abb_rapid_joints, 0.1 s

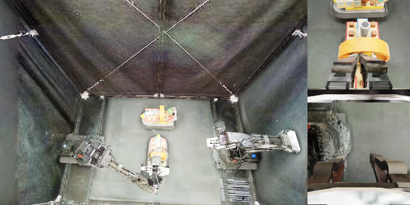R joints -2 -45 45 0 89 89, 1 -334 199, -1 0 -100, 0 100 0, 45. L joints -26 32 -18 42 98 -118, -64 16 161, 74 -3 -67, -3 -100 1, 0. Camera -219 19 1228, 44 2 -90, 3 -100 0
T_ROB_R: MoveAbsJ [-1.5,-45.3,44.8,0.1,89.2,88.7], vmax, fine, tool0;
T_ROB_R: g_MoveTo 44.7;
T_ROB_L: MoveAbsJ [-25.6,31.8,-18.3,42.2,97.7,-117.6], vmax, fine, tool0;
T_ROB_L: g_MoveTo 0.0;

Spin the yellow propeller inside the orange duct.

T_ROB_R: g_MoveTo 45.1;
T_ROB_L: MoveAbsJ [-24.9,35.3,-23.3,42.8,98.8,-115.2], vmax, fine, tool0;
